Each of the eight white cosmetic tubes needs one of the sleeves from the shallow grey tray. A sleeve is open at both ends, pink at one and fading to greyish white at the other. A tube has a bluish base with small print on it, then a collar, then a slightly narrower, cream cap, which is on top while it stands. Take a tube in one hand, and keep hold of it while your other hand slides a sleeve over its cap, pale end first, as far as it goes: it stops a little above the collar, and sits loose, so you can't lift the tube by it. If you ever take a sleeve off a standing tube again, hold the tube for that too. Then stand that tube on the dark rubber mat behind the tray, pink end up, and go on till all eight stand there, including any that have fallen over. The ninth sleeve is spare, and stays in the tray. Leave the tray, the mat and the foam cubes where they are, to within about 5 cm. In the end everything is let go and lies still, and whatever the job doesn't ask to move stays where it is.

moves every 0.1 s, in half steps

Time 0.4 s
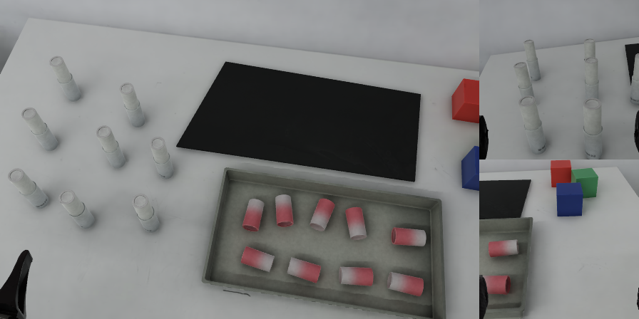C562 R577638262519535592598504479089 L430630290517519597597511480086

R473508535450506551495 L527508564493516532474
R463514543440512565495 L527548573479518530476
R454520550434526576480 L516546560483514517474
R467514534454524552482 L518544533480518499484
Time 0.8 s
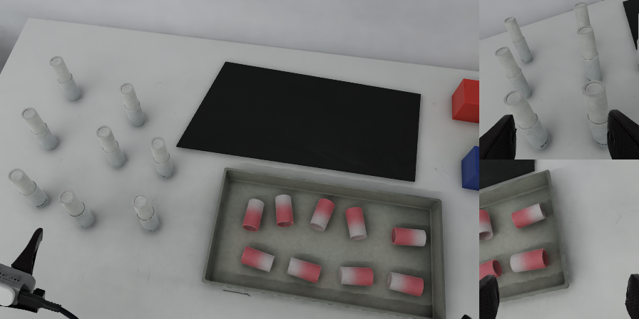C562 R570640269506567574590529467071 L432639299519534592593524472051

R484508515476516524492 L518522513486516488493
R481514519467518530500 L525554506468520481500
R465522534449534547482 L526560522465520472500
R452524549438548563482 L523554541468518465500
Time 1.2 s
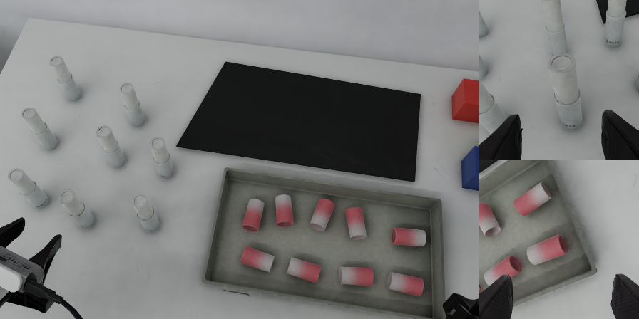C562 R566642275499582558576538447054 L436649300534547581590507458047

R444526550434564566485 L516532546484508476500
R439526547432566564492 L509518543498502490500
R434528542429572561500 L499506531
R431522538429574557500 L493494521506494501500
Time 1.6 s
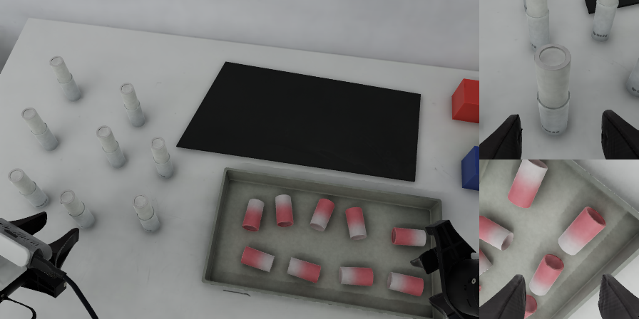C562 R558647285486594532540535415043 L439654304541550576589498454047

R432524532431570550500 L494488515506494501500
R431524524432566544500 L496486513506496499500
R444530505448546531500 L494488511506496499500
R455532487465526522500 L494488511504496501500
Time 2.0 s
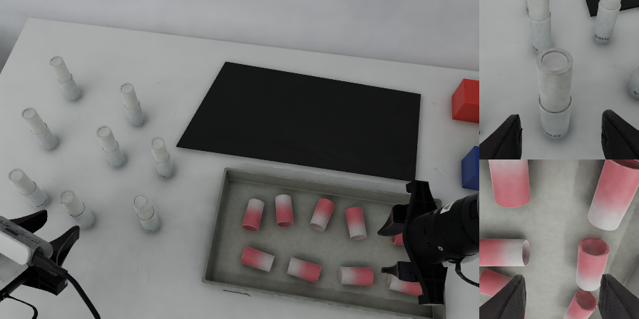C562 R549655296473596511497511401043 L439654305540550577589498455047

R471514472478508514500 L493490509
R479492471488502510500 L495492507
R485482470491498508500 L496496503
R487478470491498508500
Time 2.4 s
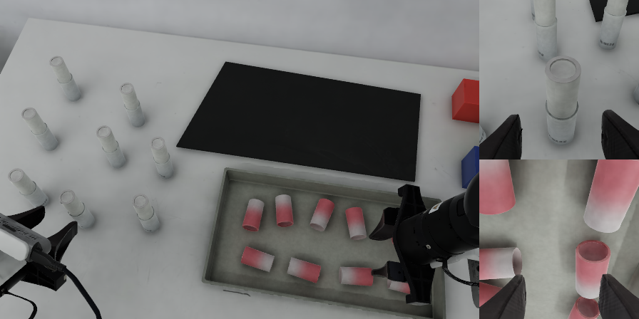C562 R547659296471595507493505400043 L438653306539549578590498456047

R486478468491498506500
R486478468491498506500
R489480471491498506500
R491484473493496505500
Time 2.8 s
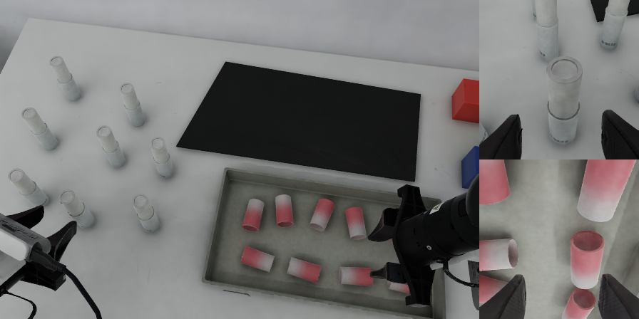C562 R546657295469595506493504400043 L438653306539549578590499456047

R494492479492496503500
R498496486
R501500492
hold
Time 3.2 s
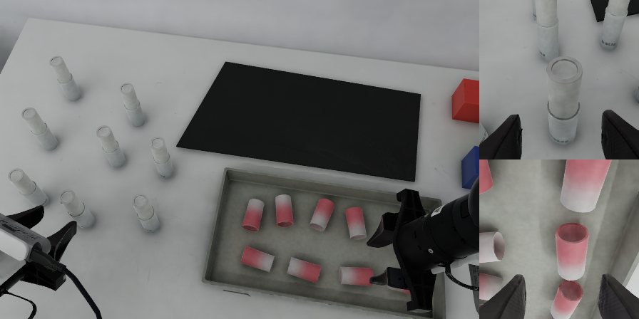C562 R545656293468595503493501400043 L438653306539549578590499456047

hold
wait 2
R497520496 L506512509
R494540491498496500500 L512524520
R491558493 L518540533502500500500
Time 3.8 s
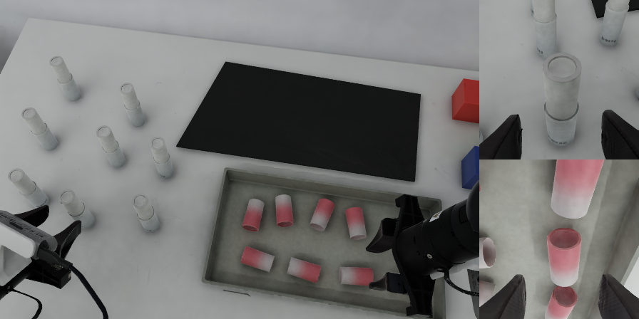C562 R545658291468595502494500400043 L439655307539550578590499456047

R486570500 L522546545
R487564504 L522540543506502499500
R489554506 L519530537506502499500
R493534505 L514514522506502499500
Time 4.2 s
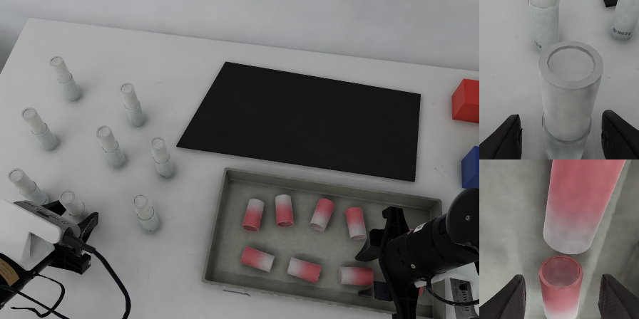C562 R544667291467595501495499400043 L442663313538550577590498456047

R495520505 L510502510506502499500
R496512503 L509494503506504499500
R498510502 L508492501506504499500
R498510502 L508492501506504499500
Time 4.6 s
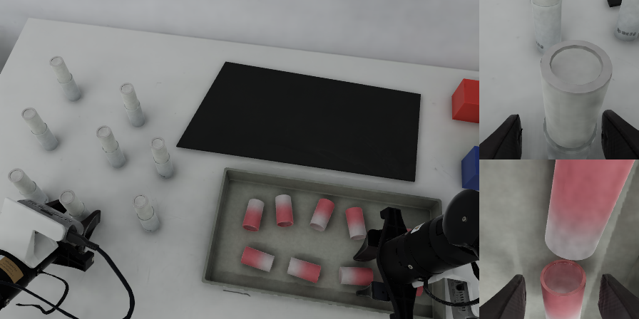C562 R543668291467594502495500400043 L442665315538550578590499457047

R498510502 L508492501504504499500
R498508500 L506494499
R498506500 L504496499
L504496499
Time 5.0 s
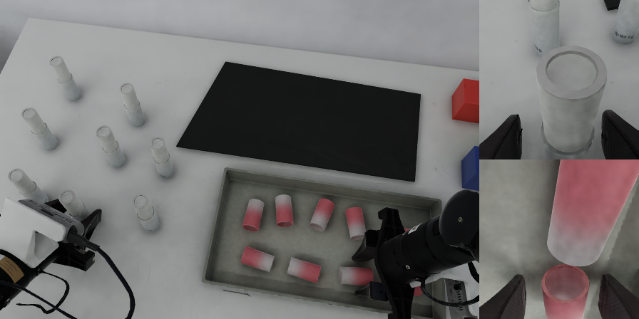C562 R543669292468595502495500400043 L443664315538549578590499457047

L504496499
L502496500
hold
hold
hold
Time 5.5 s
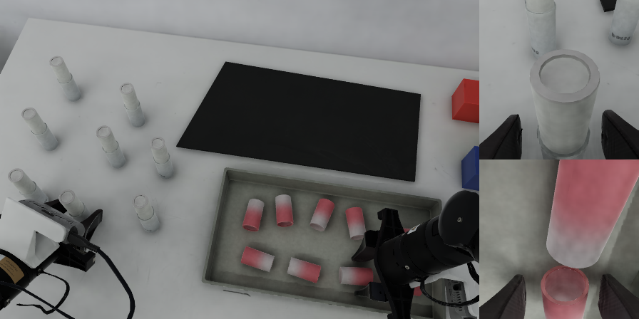C562 R543669291468595502495500400043 L443664315539549578590499456047

hold
hold
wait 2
R500498500500500498474 L498502500500500500465
R500498500500500498474 L500502500500500498465
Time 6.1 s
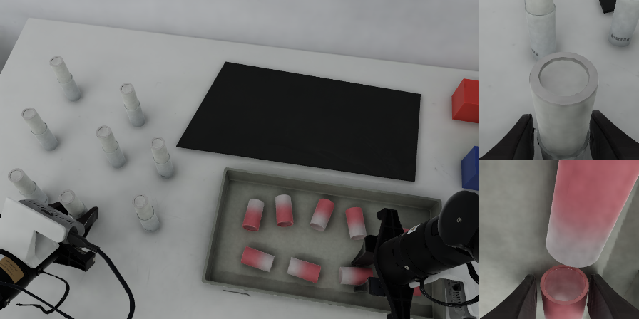C562 R543669291468595501496500400027 L443663315539548578590499455028

R502474500500500500487 L500488500504500499479
R502448502502498500493 L500476500508500499489
R495424505522472486493 L498450498518500499489
R486410513544446472493 L497434496524498500489
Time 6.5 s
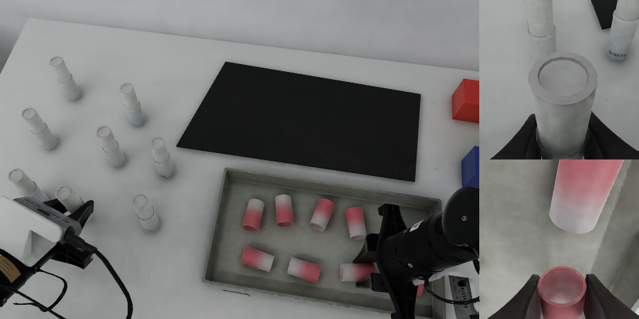C562 R542663291471595504503505400024 L443658315540543581589502455023

R478418516560424461490 L499412494530498499490
R475430522570414458490 L499398496536500500490
R474442529574412457490 L508392501540502497490
R475448531576410457490 L517396503538506498490
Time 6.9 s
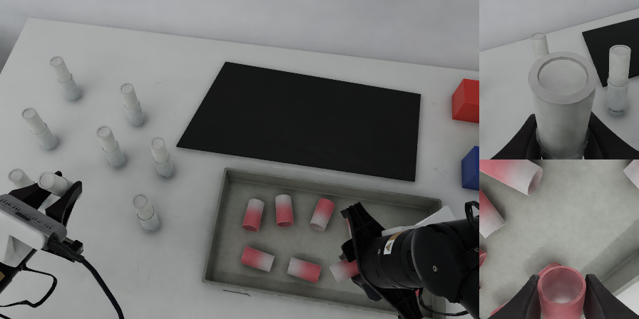C562 R537653291484595525551530419024 L444641316541525588589512455023

R471448533578408456490 L535410512532514497490
R468444538580404458490 L551418524530520497490
R460440541580404458490 L573440536522528496490
R454436542582402460490 L586456542515534495490
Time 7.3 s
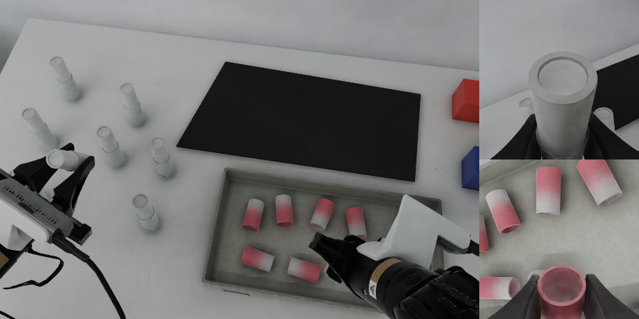C562 R533649293485585550589534469024 L453629320552511585582520447023

R448432541582402460490 L597484548508536497490
R442428538582400460490 L599504548501538496490
R435422535583400462490 L603516545500538498490
R430420532583400462490 L602520541500538498490
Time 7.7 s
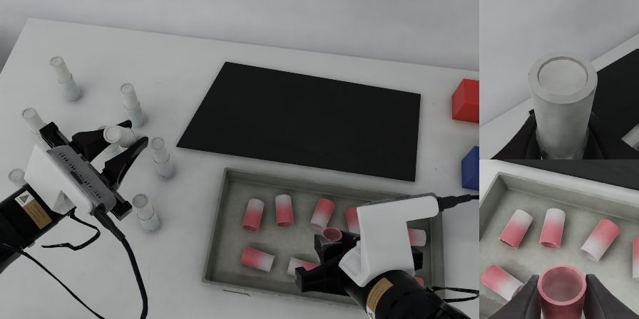C562 R527643297472568567595511528024 L470631328570511571568522430023

R428416529585400463490 L605522533502540502490
R425414525585400463490 L604524525503542504490
R422414519583400466490 L604526513504546510490
R421420513579400466490 L602528505506548513490
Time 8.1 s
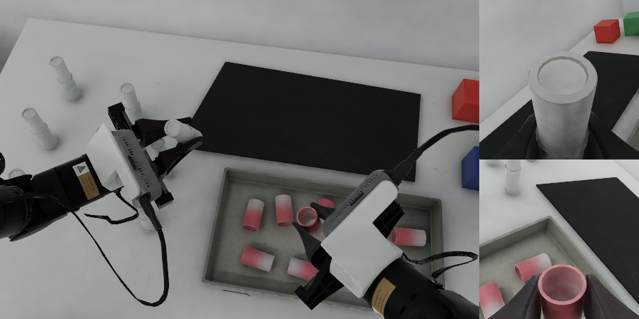C562 R521635301452552571571476566024 L485636331584514553549525416023

R421422513580400468490 L597532496507548519490
R423418511578400470490 L591536489510548525490
R429422510577402475490 L586534481513546528490
R436430507571406478490 L581530478515544530490
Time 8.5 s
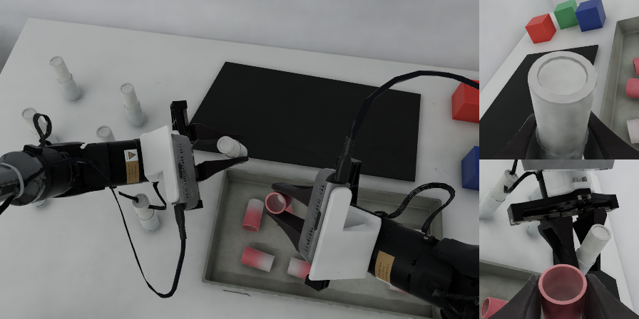C562 R509627304424539552514432572024 L503644328594526522511536408023

R452452506555426487490 L569514478517536526490
R466468506539446493490 L559502480516530524490
R478474504521468503490 L537478481511516514490
R486470502512484508490 L522460484508506509490
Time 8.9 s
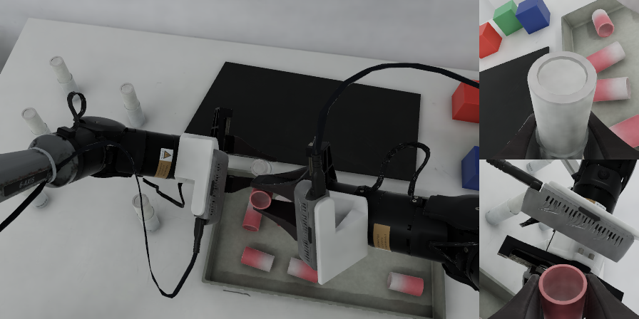C562 R505627305415539537488419558024 L511647322592538503485543411023

R490464500506492513490 L507448491
R490462500504496513490 L502436498504490497490
R490462502502496514490 L501446506503488493490
R490462502502496514490 L502462510501488494490
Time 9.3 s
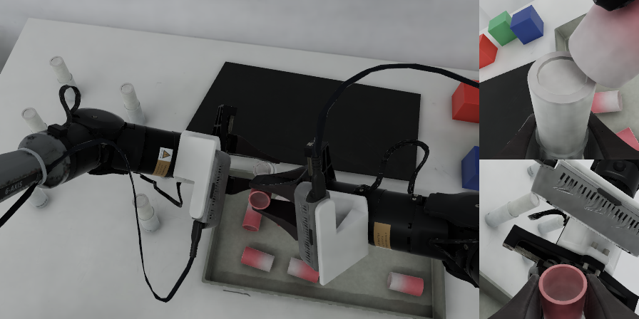C562 R505626305414537535487418556024 L512642320592539502482545413023

R492468501500498512490 L502476512499488496490
R494478501500500510490 L502478514499488496490
R498488502499502506490 L502476514499488494490
R500494502 L502476514499486494490
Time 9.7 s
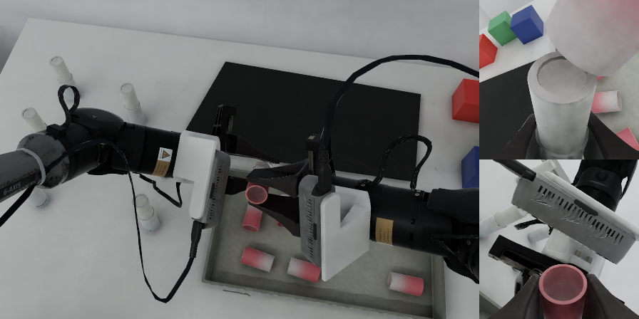C562 R504623305412533535491418556024 L512641320592539502483545412023

L502480514499488494490
L502486512499492496490
L501492506
L500496502
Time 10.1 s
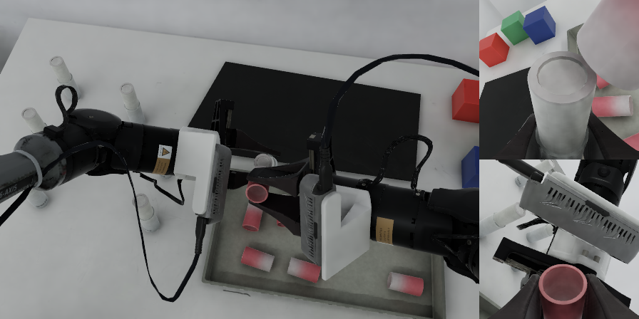C562 R504623305412533535491418556024 L512639321592538506488545412023

hold
hold
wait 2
R501504504501498504490
R502506510501496506490
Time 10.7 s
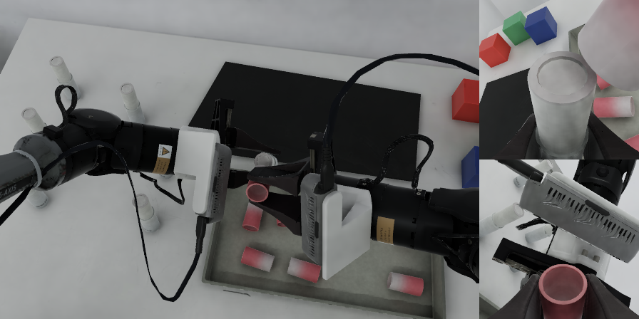C562 R504622305412533535492418556024 L512639321592537506488545412023

R500510512501496506490
R500512514
R506508509
R513502506
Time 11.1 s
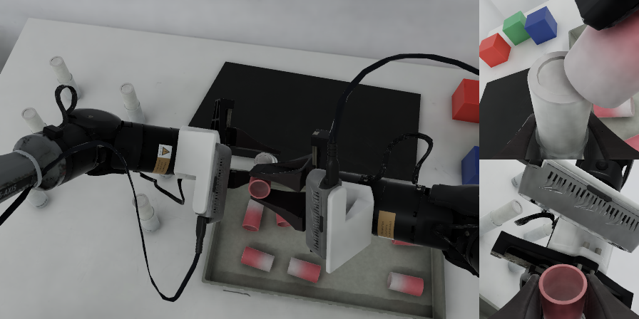C562 R505624307411530534494417556024 L512639321592538506488545412023

R511500506
R507500507
R492502512
R480502514
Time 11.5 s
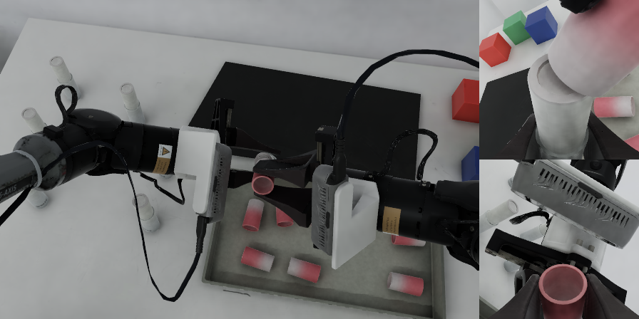C562 R505623308411529534494417555024 L512639322592538507488545412023

R480502516
R489504516
R505498519496502499490
R518494521 L503500495
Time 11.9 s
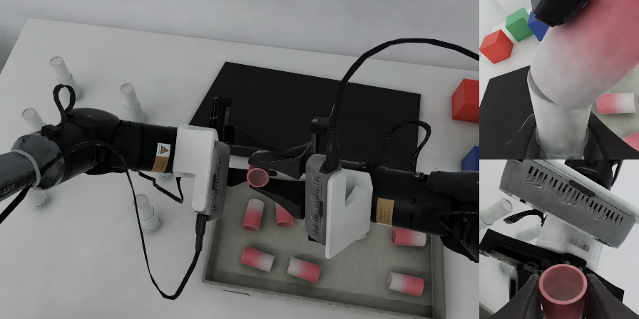C562 R504622310411529534494418556024 L511639322592538508489545411023

R516490524486504502490 L503500493
R515488528481508505490 L503500493
R507490529471514509490 L503500493
R501490528466518512490 L501500494
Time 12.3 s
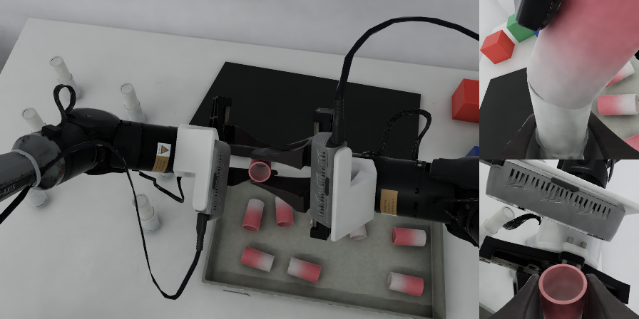C562 R505621311410531530498427568024 L511639323592537508490545411023

R502496526462520515490 L501500494
R504500522460522515490 L503500493
R503506518462520515490 L503500493
R505510515464520514490 L503500495
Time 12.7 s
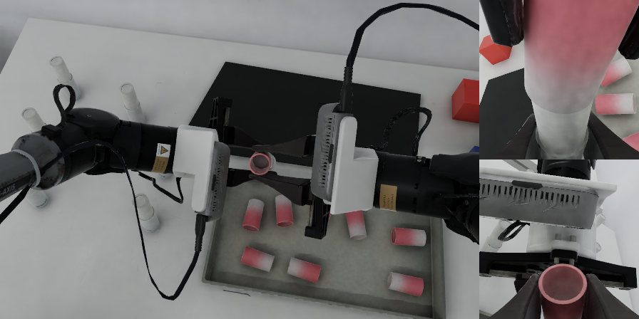C562 R505621312410530531510444582024 L511639322592538507489545411023

R504518513471516511490
R506526511477514508490
R506534513486510502509
R507540517492506499500
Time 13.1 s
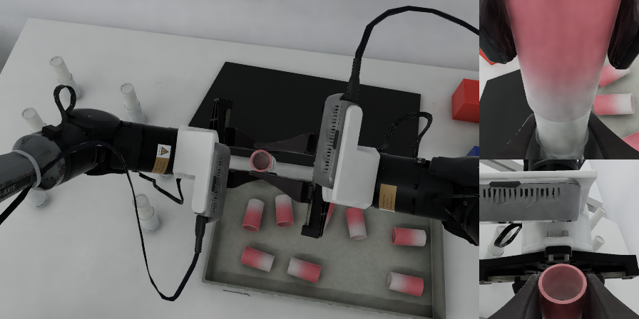C562 R505623314410529533517454587025 L512640322592538507488545411023

R507540517495504497500
R507536517
R504524513 L497498507
R504516511 L497498507
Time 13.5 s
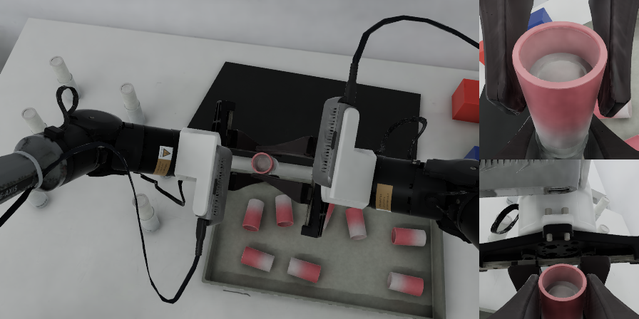C562 R506627315410530533517456588025 L512639321593538506487545412023

R503510508 L495500507
R501508508 L497500507
R501506508 L497500507
R501506506 L497500507
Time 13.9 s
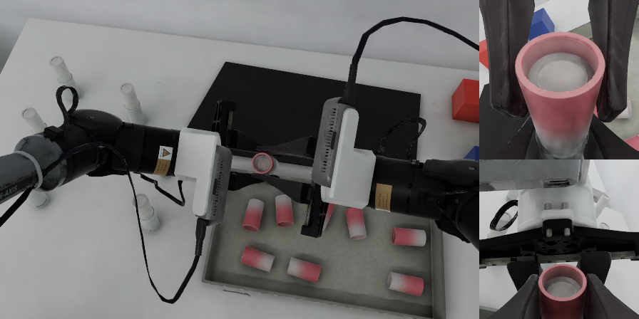C562 R506628315410530533518456588025 L512639321593538505487545412023

R501504506 L497500507
R501504506 L497500507
R501504504 L497500507
R503504504 L499500504
